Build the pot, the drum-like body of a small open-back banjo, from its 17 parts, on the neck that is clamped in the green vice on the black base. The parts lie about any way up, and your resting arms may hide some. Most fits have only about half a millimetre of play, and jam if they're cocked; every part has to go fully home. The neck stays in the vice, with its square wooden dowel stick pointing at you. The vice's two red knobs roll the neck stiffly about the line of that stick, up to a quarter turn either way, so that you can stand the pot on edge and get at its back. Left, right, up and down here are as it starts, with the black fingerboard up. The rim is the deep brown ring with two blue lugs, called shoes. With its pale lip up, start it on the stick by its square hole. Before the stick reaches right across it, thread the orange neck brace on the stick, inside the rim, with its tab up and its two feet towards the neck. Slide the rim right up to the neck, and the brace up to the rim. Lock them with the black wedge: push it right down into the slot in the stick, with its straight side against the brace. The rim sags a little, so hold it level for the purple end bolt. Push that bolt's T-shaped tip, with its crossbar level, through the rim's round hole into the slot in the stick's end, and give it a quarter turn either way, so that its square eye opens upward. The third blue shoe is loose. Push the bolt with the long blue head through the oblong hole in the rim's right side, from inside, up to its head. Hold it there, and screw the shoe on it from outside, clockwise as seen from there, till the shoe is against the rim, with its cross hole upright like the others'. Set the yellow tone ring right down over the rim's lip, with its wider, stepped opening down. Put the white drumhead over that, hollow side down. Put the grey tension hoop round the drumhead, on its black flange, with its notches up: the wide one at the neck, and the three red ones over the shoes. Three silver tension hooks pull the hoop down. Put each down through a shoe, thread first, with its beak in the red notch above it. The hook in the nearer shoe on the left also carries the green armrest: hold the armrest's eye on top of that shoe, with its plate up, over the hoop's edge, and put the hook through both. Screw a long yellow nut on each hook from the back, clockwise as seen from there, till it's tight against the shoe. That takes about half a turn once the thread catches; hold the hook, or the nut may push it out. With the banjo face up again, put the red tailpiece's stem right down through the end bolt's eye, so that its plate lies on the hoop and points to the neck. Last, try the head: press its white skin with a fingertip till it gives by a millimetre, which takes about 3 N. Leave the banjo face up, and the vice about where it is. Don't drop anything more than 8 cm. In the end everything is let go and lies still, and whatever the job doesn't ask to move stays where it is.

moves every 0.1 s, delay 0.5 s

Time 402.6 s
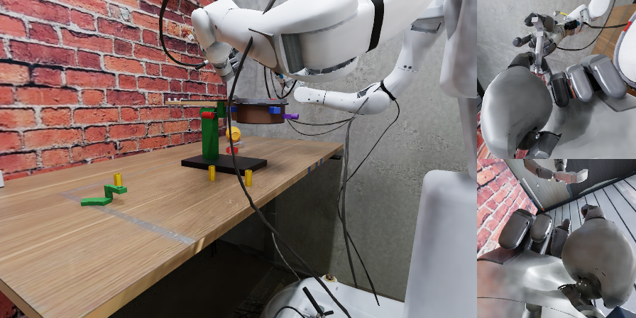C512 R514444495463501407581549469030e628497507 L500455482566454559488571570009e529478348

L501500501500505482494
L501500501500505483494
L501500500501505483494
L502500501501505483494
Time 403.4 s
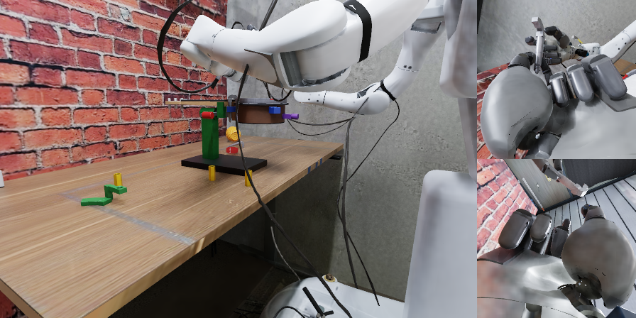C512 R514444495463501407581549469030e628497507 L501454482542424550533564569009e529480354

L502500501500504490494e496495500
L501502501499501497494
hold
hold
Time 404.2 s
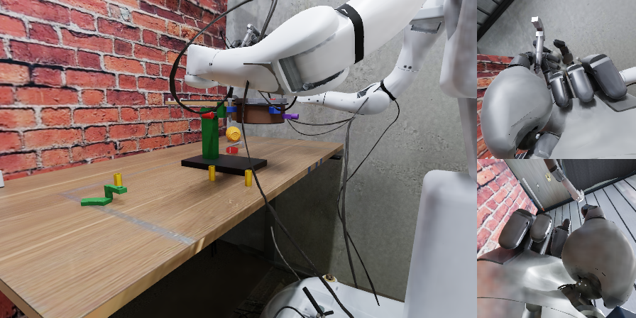C512 R514444495463501407581549469030e628497507 L502454482517412544562545565009e528481357

R494503477493498501500
R495501480495499501500
R496500484496499501500
R498499491
R498499493
R498499494
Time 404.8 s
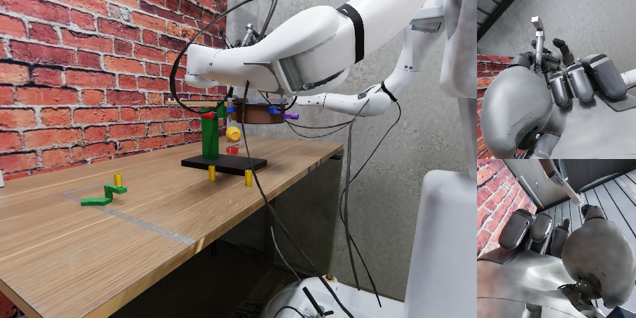C512 R512445490464495407581548466030e627499504 L502454482517412544562545565009e528481356

R498499492
R498498492
R497498492
R497498492
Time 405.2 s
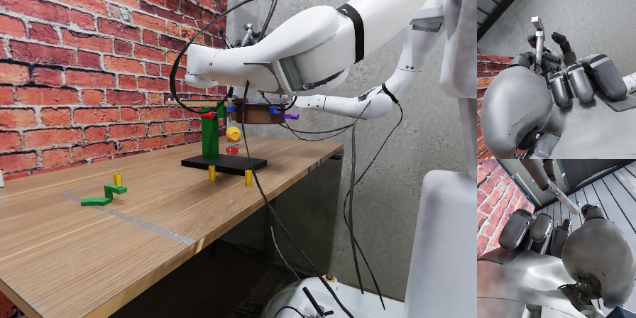C512 R511445486465492407581547465030e626501500 L502454482517412544562545565009e528481356

R499499494
R500499497
hold
hold
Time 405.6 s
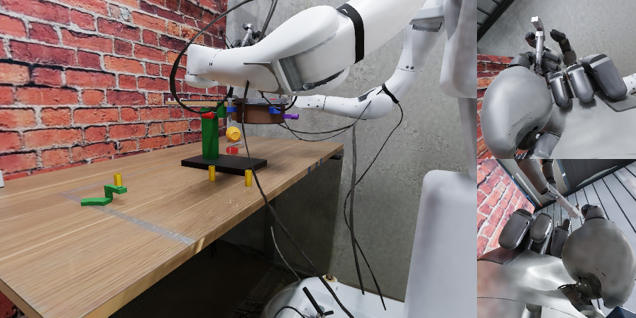C512 R510445483465492407581547465030e625501499 L502454482517412544562545565009e528481356

hold
hold
R500499500500500500467
R500499500500500500467
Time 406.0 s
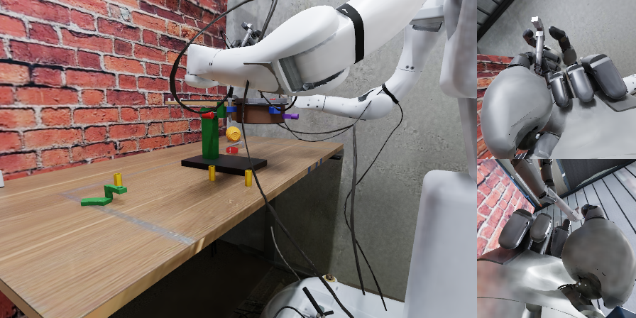C512 R509445482465492407581547465031e625501498 L502454482517412544562545565009e528481356

R500499500500500500493
R501499500500500500493
R501499500500500500493
hold
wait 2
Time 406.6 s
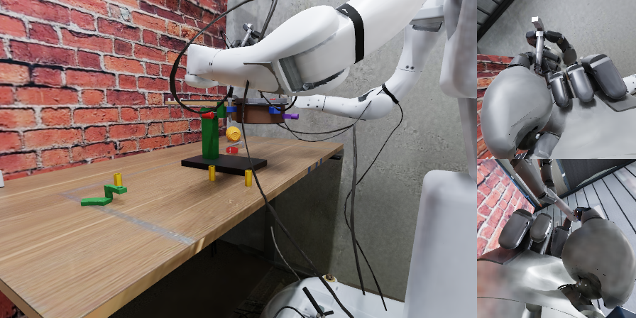C512 R509445482465492407581547465010e625501498 L502454482517412544562545565009e528481356

hold
L500500500500500500526
L500500500500500500526
L500500500500500500518
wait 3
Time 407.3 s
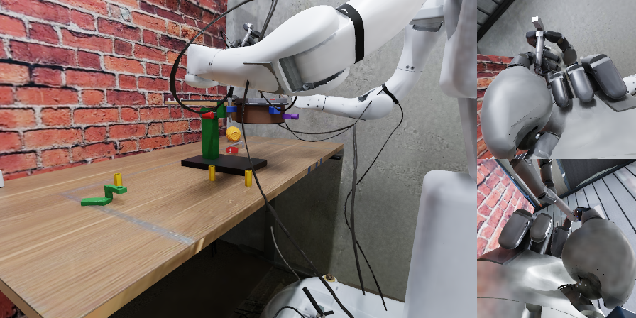C512 R509445482465492407581547465010e625501498 L502454482517412544562544565011e528481356

hold
hold
hold
hold
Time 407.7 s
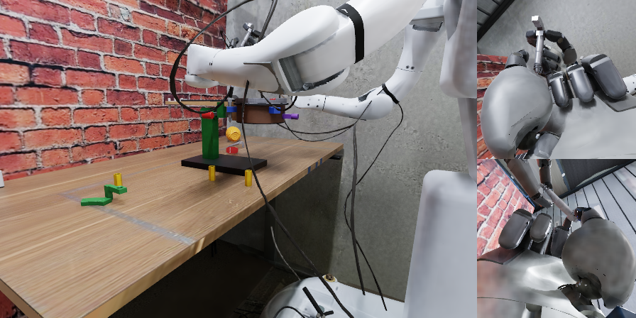C512 R509444482465491407581547465010e625501498 L502454482517412544562544565029e528481356

hold
L498509496
L497516493
L495518492
L497509495
L497506496e496494496
L498506495e495493495
L498509496
L498506497
L497506497
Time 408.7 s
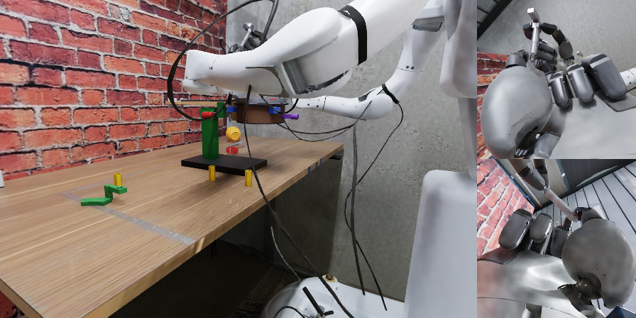C512 R509444482465491407581547465010e625501498 L501460480518412544562545565029e529482356

L498506497
L498506497
L499504497e496494497
L499502498e496493497
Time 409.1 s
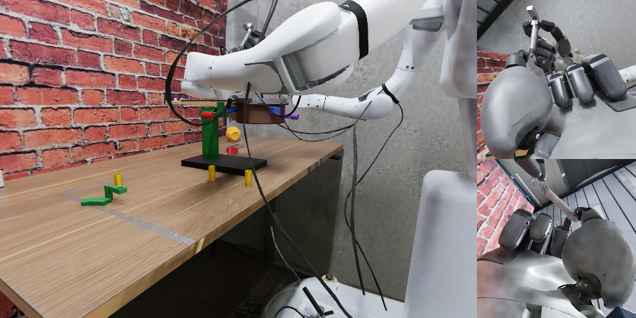C512 R509444482465491407581547465010e625501498 L500463478517412544562545565029e529481354

L500500500
L500498501
L500497500
L499497500
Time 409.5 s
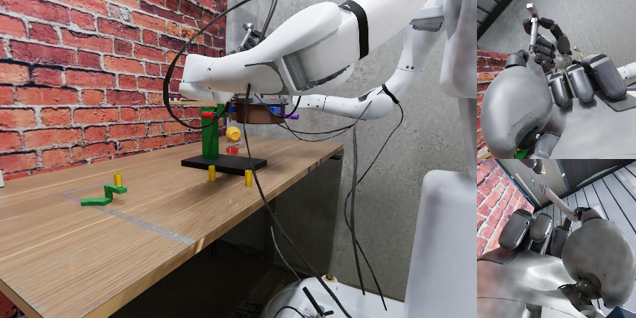C512 R509444482465491407581547465010e625501498 L500465477517412544562545565029e529481354

L499498500
hold
L499498500
L499498500
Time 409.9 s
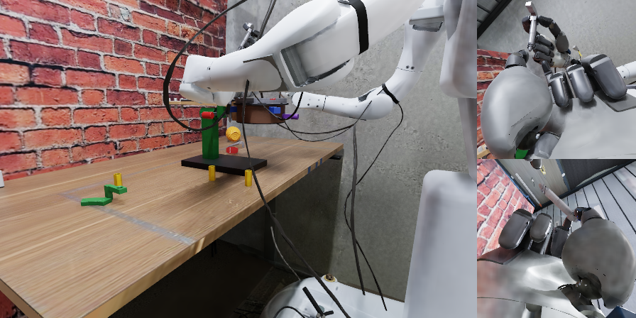C512 R509444482465491407581547465010e625501498 L500466476517412544562545565029e528479353

L499498500
L499498500
L499498500
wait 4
R510506509503503496493
R520512518506507492493
R521511519506507493493
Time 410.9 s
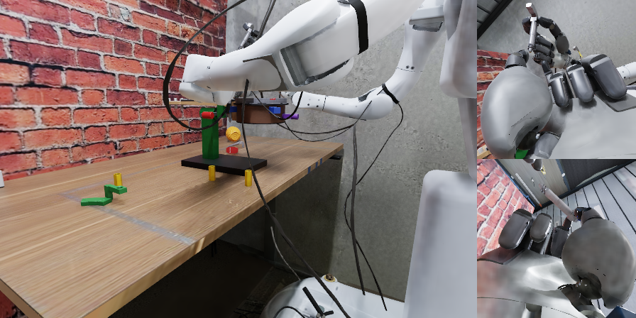C512 R509444482465491407581547465010e628501499 L500465476517412544562545565029e528479353

R522516515503505491493
R522522514501505488493
R518519511501504490493
R517521509499504489493
R518525510497505486493
R514519506498503490493
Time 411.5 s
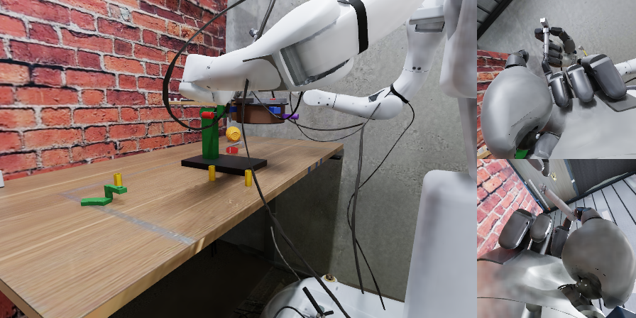C512 R515449488458501409583542462010e638501502 L500465476517412544562545565029e528479353

R513520504498503490493
R515525506497503487493
R512521505498503490493
R509520503499502493493
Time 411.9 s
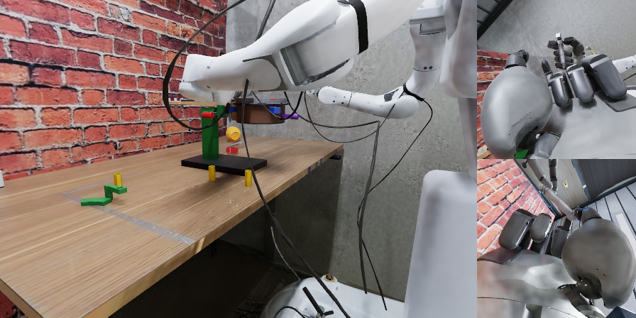C512 R522457492454508412586528457010e653500503 L500465476517412544562545565029e528479353

R507521503498502493493
R506522504498502493493
R505517502499502495493
R503510501499501497493
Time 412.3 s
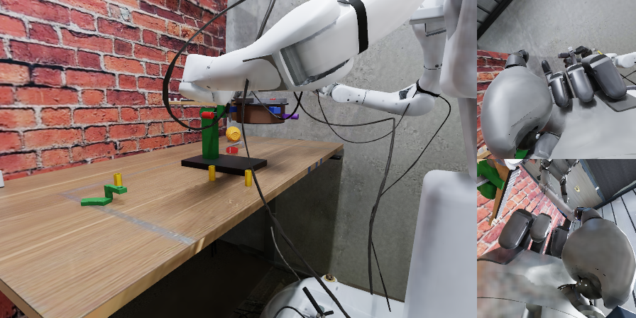C512 R527466495452512413587512453010e665498502 L500465476517412544562545565029e528479353

R502509500e505497502
R501509500e502498502
R500510500
R499510500
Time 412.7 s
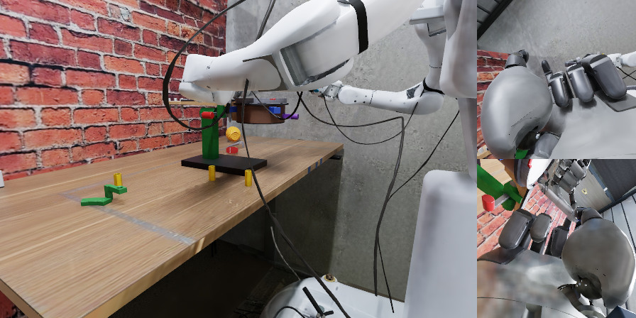C512 R530474496451515414587503450010e671496501 L500465476517412544562545565029e528479353

R499508500
R499508499
R500507499
R500504499
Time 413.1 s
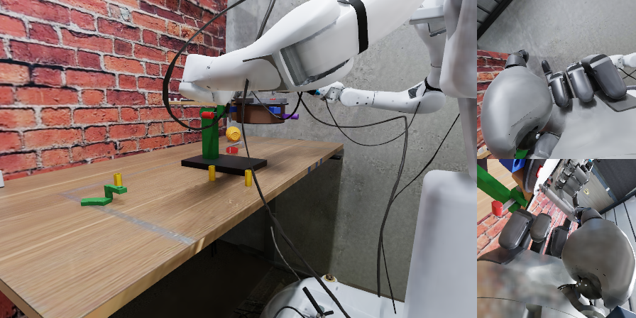C512 R531478496451515414587502450010e672496501 L500465476517412544562545565029e528479353

hold
hold
hold
L503498503497501507500
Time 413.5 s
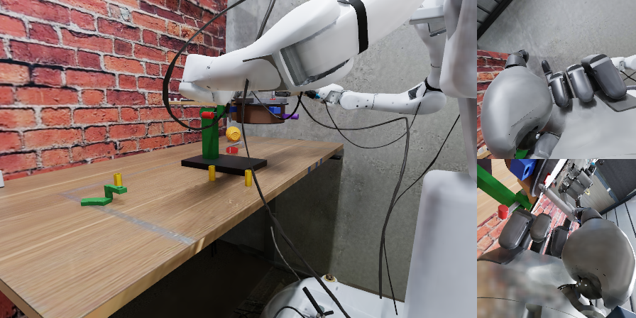C512 R531481496450515415587502450010e672496501 L500465476517412544562545565029e528479353

L505496505495501514500
L506492506494501518500
L506491507494500518500
L506492507494500518500
L507493507495500518500
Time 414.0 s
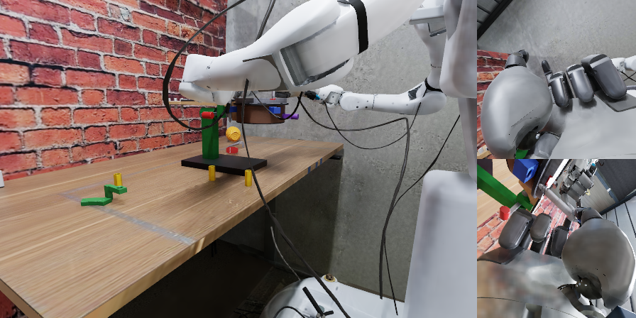C512 R531481496450515415587502450010e672496500 L500466477519413545561546564029e528479353

L507495507495500518500
L507496507495500518500e492484496
L507497507495500518500e492484496
L508499508495500518500
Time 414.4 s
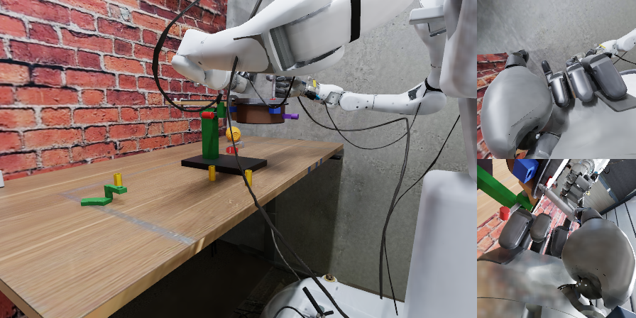C512 R531481496450515415587502450010e672496500 L503464479540425553547567558029e524473352

L509500508496500518500
L509500508496500518500
L509501508497500518500
L509500509497500518500
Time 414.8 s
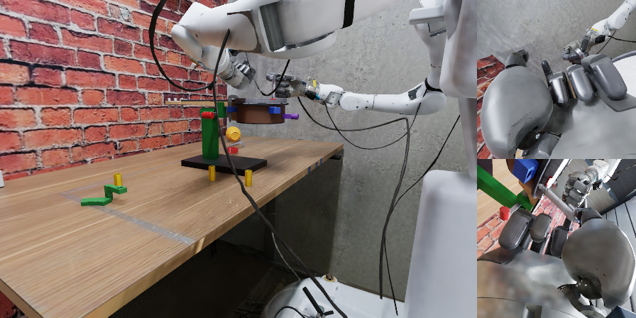C512 R531481496450515415587502450010e672496500 L504463482555439558530579554029e522469351

L509502509497500518500
L509501509498500518500
L509503508498500517500
L508503506498500514500
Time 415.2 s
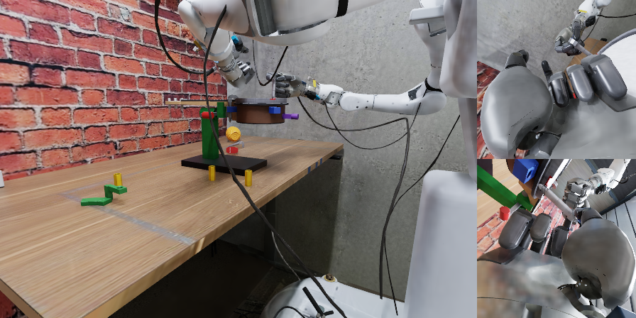C512 R531481496450515415587502450010e672496500 L507464485567459562509587548029e520465351

L507502505498500512500
L506502505499500511500
L506502505499501511500
L506503505499501511500
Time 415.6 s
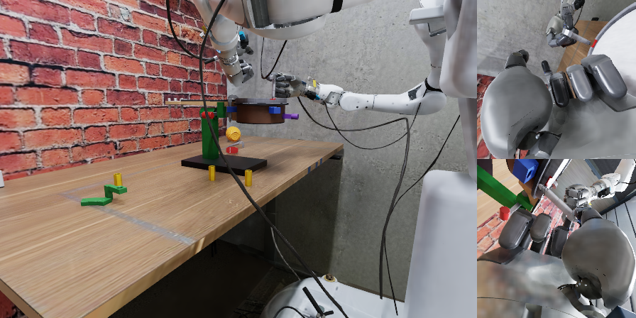C512 R531481496450515415587502450010e672496500 L510465489574479564487588545029e518463352

L505501504500500508500
L505500503500500503500
L503501501
L502501500
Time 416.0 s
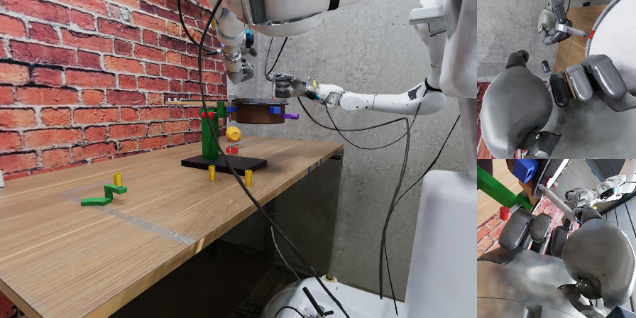C512 R531481496450515415587502450010e672496500 L512466491576494564471586542029e518462352

L501501500
hold
hold
hold
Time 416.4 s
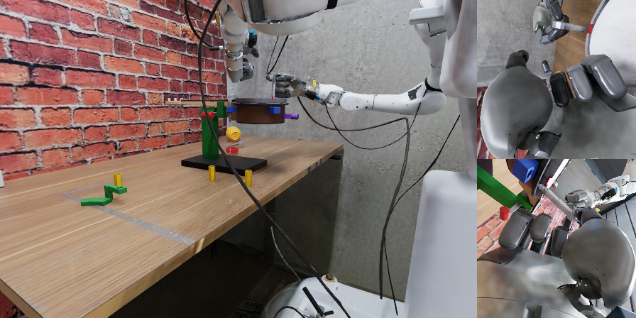C512 R531481496450515415587502450010e672496500 L513466492577501564464583542029e517462353

hold
hold
R499502500500500499494
R498505499501500498494
R498506498501500497494
R498505498
R499503499
R500502499
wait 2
R500504501
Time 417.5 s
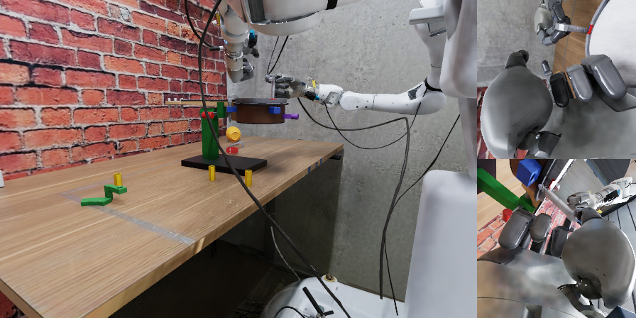C512 R530483496451517415587500450010e672496501 L514467492577501564464583542029e517462353

R500507501
R500507501
R500506500
R500507500
R500506500
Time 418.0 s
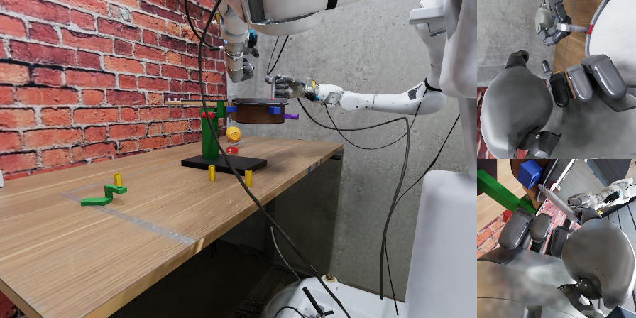C512 R530483495451518415587500450010e672496500 L514467492577501564464583542029e517462353

R500506500
R500507499
R500507500
R500507500
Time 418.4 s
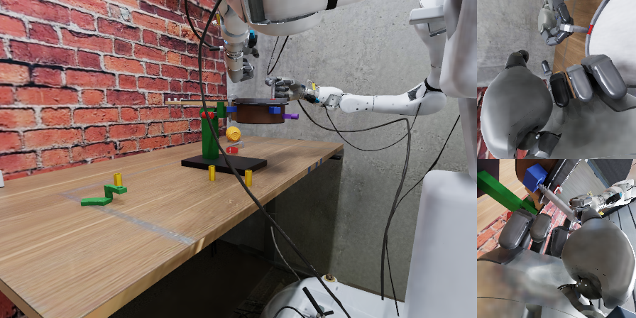C512 R530486496451518415587500450010e672496500 L514467492577501564464583542029e517462353

R500509500
R499509500
R500500500500500500494
hold
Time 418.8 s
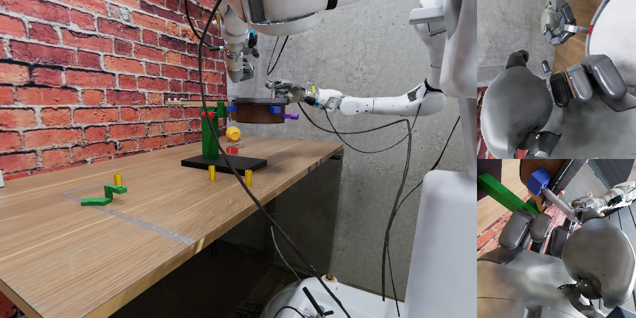C512 R530488496451517415587500450010e671497499 L514467492577501564464583542029e517462353

hold
hold
hold
hold
